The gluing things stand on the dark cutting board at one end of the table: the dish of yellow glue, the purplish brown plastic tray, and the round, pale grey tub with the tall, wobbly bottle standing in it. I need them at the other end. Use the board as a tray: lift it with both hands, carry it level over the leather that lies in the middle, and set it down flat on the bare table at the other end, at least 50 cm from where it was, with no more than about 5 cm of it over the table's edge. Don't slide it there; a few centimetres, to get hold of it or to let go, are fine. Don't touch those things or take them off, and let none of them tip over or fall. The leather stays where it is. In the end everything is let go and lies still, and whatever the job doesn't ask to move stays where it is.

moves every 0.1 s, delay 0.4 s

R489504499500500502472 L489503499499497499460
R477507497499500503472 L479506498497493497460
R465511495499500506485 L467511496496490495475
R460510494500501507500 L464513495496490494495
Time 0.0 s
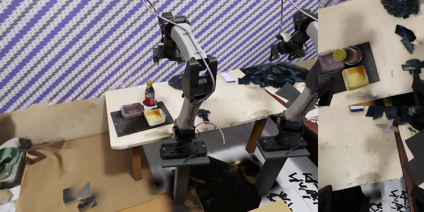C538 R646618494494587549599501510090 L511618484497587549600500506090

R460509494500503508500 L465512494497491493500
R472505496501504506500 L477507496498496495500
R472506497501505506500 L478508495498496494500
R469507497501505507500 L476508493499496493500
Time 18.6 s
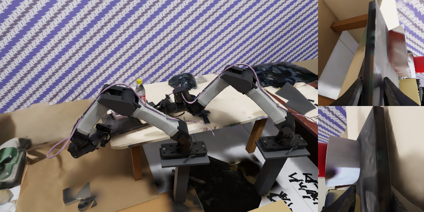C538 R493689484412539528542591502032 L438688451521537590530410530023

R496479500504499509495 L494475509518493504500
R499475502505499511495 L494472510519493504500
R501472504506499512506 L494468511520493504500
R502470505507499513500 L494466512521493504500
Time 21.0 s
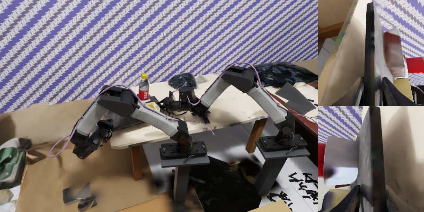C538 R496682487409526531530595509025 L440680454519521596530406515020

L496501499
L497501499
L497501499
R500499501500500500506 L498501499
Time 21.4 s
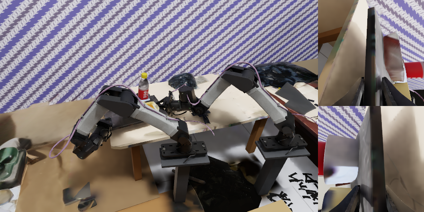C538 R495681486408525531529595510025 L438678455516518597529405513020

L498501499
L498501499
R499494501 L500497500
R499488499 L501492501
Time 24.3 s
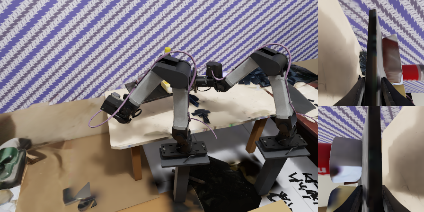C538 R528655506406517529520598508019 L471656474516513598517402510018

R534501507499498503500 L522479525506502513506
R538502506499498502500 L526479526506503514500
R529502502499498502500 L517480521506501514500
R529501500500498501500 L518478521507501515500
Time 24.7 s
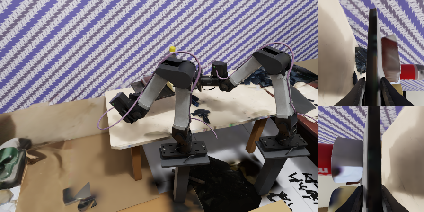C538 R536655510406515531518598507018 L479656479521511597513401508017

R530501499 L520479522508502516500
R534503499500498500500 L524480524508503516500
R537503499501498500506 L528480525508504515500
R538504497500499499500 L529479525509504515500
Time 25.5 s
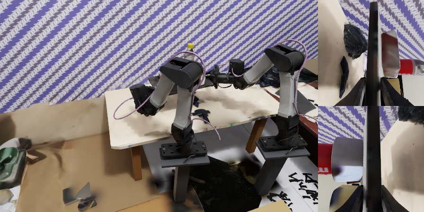C538 R561654516409515538518598504017 L501655491539512591511401508017

R538512488498498496500 L532476522515503513500
R538513487498498496500 L533475521516502513500
R537516486497497496500 L533475521516501512500
R537518485496497496500 L533474520517499511500
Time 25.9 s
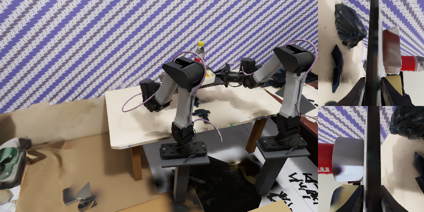C538 R575652517411516544519598503017 L514655496550513586512401508017

R537519484495497496500 L533473520518498510500
R536520483495497497500 L532472519519497509500
R536521482495496497500 L533471519520497509500
R536523481494496498500 L533470518521496508500
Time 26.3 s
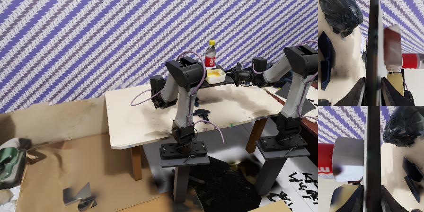C538 R590651517415517549521598502017 L527655500557514581513401508018

R535524479493496499500 L532470517521495507500
R534526478493495500500 L532470516522494506500
R534528477492495501500 L533470516522493505500
R531528477492494502500 L531470515523492505500
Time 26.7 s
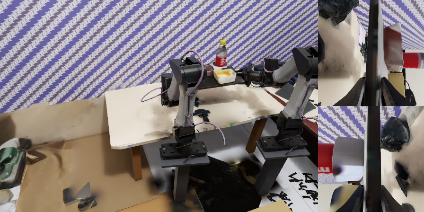C538 R605651516418519554522597500017 L542656503562515577514401508018

R530527475492494504500 L531470514523491504500
R529526475492493506500 L531470514524490503500
R521523477493492507500 L523467515524489502506
R519522479493492509500 L522467514524488501500
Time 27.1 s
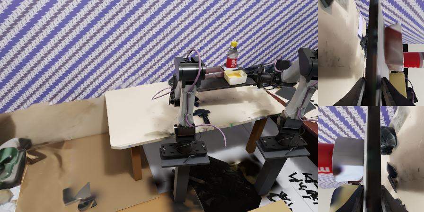C538 R619653514421521557523597497017 L556659503566517573515402509019

R518523479491492512500 L523467514524488500500
R520524478490493513509 L525469514524488500500
R519524477489494515500 L524470515523488499500
R516523476489495516500 L521470516523488499506
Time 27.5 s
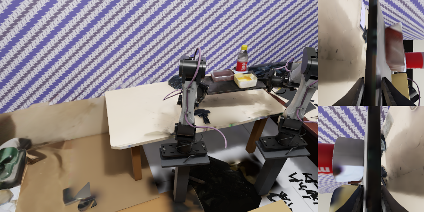C538 R632656512423523560525597496017 L568663503566520572518402510020

R513521475489497518500 L520471516522487499500
R512521474488498519500 L520475515521487500500
R511521474488499519500 L520478516521487501500
R511525474487499519514 L521481518521487502500
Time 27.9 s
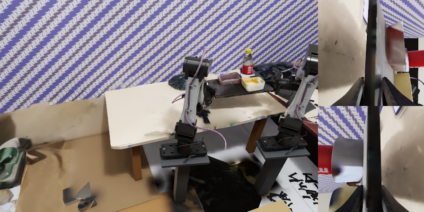C538 R643662511424526560528596495018 L579669501566522572521403510020

R510528473486499519500 L521484518521487503500
R500521474485500521494 L511478518520487501506
R493521473483500520492 L506482518519487503500
R487517473484500519494 L502486519518487506500
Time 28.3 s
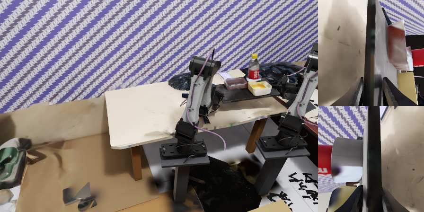C538 R653669510425529559533594496024 L590676500565526572527404510021

R485519474483500519500 L503488520518487507500
R482522473481501520500 L502490519516488508500
R479522472481501520500 L500489519516488509506
R476522472482500519500 L499487519516489509500
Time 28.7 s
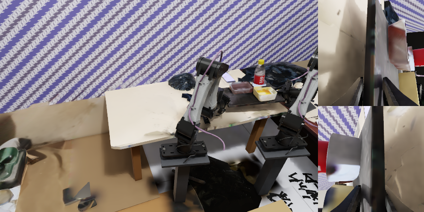C538 R660677509426535558542591499024 L596682499563529572533406509022

R475522472482500519500 L498485519516490507500
R474521471481500520509 L497482518516490505506
R473523469481500520500 L497485516515491505500
R472524468480499520500 L497488515514491505500
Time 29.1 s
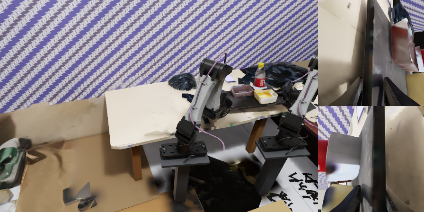C538 R662680509428538559545589498024 L598687499559535573542410509024

R470525467480499520500 L497491514512491505500
R469526466479499520500 L497494513511491505500
R469527466479499520500 L497496513510492505500
R468526465478499520500 L496496512510492505500
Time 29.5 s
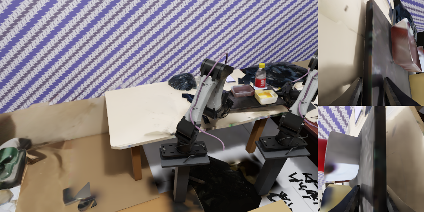C538 R663682510429538560548588500026 L599687501557535574546411507024

R468525464478499521500 L496496511510492504500
R467524464478498521500 L496496510509492504500
R467524464478498521500 L496496510509492503500
R467524464478498521500 L496496510509492503500
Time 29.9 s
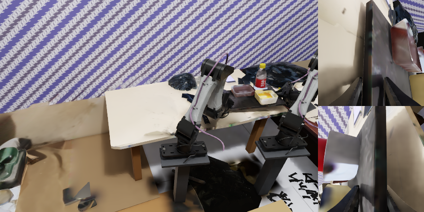C538 R664682510430539560549587500027 L599687501556535575548412506024

R467523464478498521500 L496496510509492503500
R467523464478498521500 L496496510509492503500
R467523464478498521500 L496496510509492503500
R467527463478499521500 L496499510508494505500
R467531463478500521500 L496501510506495506500
R466535462478500521500 L496503510505496507500
R465537462478500521500 L496505509503497508500
R464538462478500521500 L496507508502498509500
R464538462478500521500 L496508507501499509500
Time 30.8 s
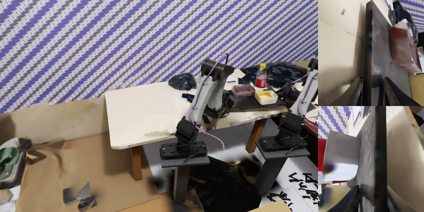C538 R664683510431538561549587500028 L599687502555535575548413505024

R463538462479500520507 L496509507501500510500
R462538462479499520500 L496510506501501510500
R461536461478498519514 L495509505502500510514
R461535461477497517500 L493509503501499509500
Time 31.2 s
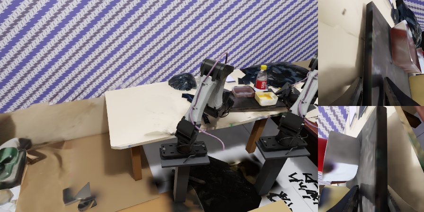C538 R665687510433538563548588498028 L600688502555539574551414507024

R462535459474497516500 L489509501500498509505
R464539457470497514496 L484512499499496509500
R467539457469497512500 L481510499499495510500
R470539455467497511500 L478508500499494510500
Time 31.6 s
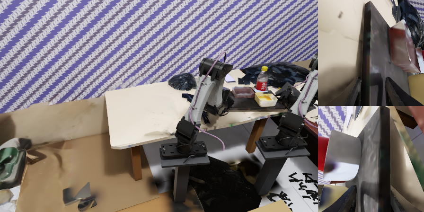C538 R665688510433536565548588500040 L601687504557540572554416504037

R475538455468497509505 L475508500500494511505
R479538455468498508505 L472507500501493511505
R484538455469499508500 L469506501501492511500
R489539455469500508500 L466506503501491512500
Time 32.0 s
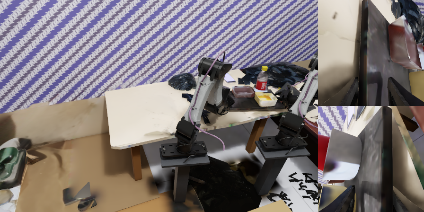C538 R665688511434539564552585501037 L600688503558543569557418503034

R492538455469500509500 L467503503502490513500
R494537456470501510500 L468500503502489513500
R496530458471501511500 L469492503503489512500
R492522460473501515500 L470484503504488510500
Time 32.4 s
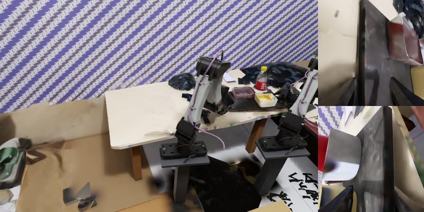C538 R665688511435543562557582502041 L599687501558547566562421502038

R488506462474501517500 L472471504506488509500
R486493464475501518500 L472463505506488508500
R486479467477501517500 L473458506506487508500
R487472470478501517500 L474458506505487508500
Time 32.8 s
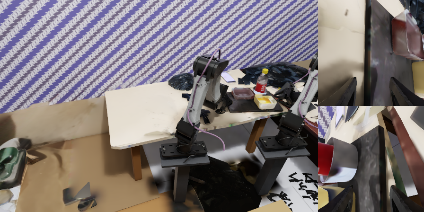C538 R673687513441550563567574503041 L596686499556553564567426503038

R481492465476502520500 L476474509504487508500
R476515460472503524500 L478488512504487507500
R472534456469504527500 L479500513504487507500
R472539458469504527500 L480502514505487506500
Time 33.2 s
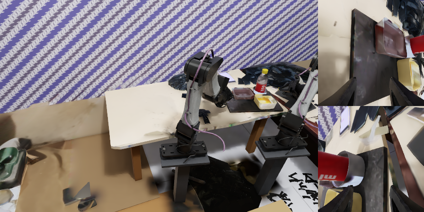C538 R679672516444551566573567510041 L594672496556552564568427501038

R474539459470504526500 L482497516507487505500
R474538460470504526500 L483495517508487504500
R475536462472503525500 L484495517508488504500
R475530468475502522500 L486495515507489503500
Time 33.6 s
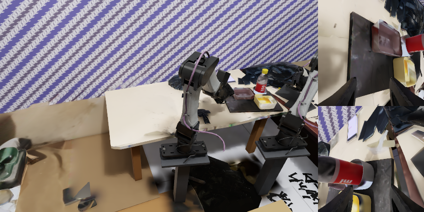C538 R679666516445551566574566511041 L593670495554556563570429503038

R477521474479501519500 L487497512505490503500
R480509480484501515500 L489500509504492503500
R484502485488500512500 L491502506502494503500
R487499488491500510500 L493503503501496502500
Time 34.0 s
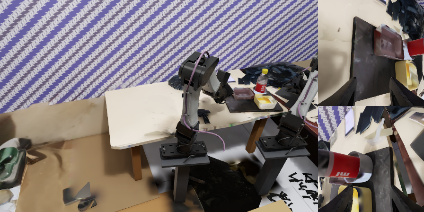C538 R678673511442553562568573501041 L591668497551554567571429503038

R489499490493500508500 L495504500
R492498493495500506500 L497504499
R494497495497500504500 L499503499
R496497497498500502500
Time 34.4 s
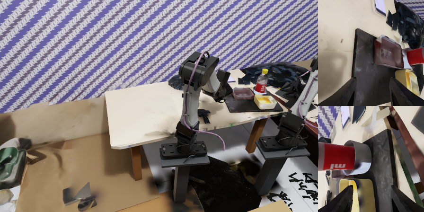C538 R675676508438554557562578493041 L589667499546552572571430505038

R498498499
hold
hold
R500498501
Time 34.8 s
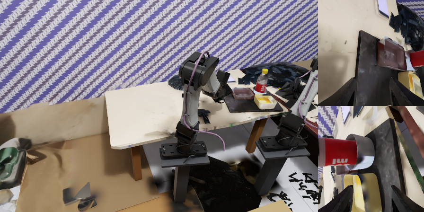C538 R673676506435553555558581490041 L588668499545553573572431506038

R500498501
R501499501
hold
R501498501
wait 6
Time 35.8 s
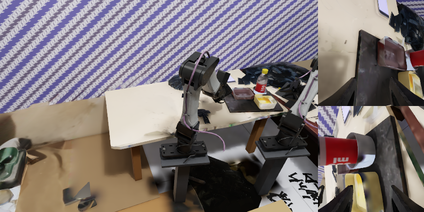C538 R673676506435553554557581489041 L588668499545553572572431506038

hold
hold
hold
hold
hold
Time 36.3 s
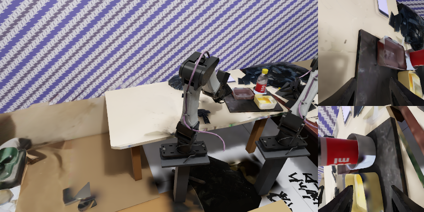C538 R673675506436553555558581489041 L588668499545553572572431506038

done
